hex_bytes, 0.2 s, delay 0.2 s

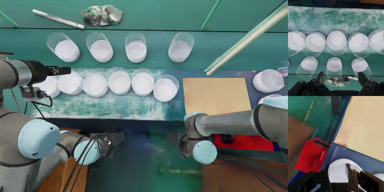R 841 782 63, 0 100 3, -38 -3 92, 44. L -360 481 227, -1 88 48, -100 0 -1, 88. Camera 910, 0 97 23, 100 0 0

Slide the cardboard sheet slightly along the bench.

B058AB8C97CD7EC8EC800800800800800800800000
